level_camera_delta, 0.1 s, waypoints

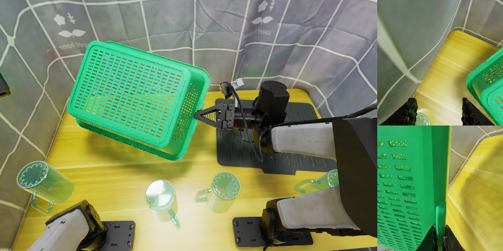R 38 413 333, -99 8 13, 14 83 54, 6. L -346 243 252, -37 71 60, 85 1 52, 40. Camera 592, 2 81 59, 100 -2 0

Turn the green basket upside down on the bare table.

R500506501457503504494 L501500500500500500500
